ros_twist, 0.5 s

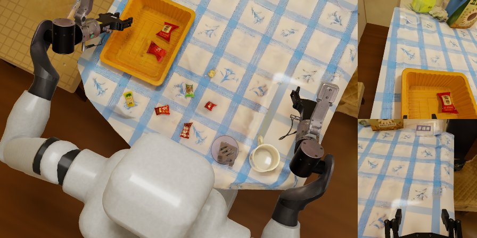R 466 -234 173, 80 10 -60, 14 -99 1, 71. L 452 370 113, 68 -23 -70, -1 -95 30, 44. Camera 46 -26 1400, 16 8 -98, 45 -89 0

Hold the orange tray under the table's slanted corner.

right_twist: {linear: {x: 0.000, y: 0.000, z: 0.000}, angular: {x: 0.00, y: 0.00, z: 0.00}}
right_gripper: {position: 0.071}
left_twist: {linear: {x: -0.003, y: 0.029, z: -0.016}, angular: {x: -0.04, y: 0.05, z: 0.03}}
left_gripper: {position: 0.044}
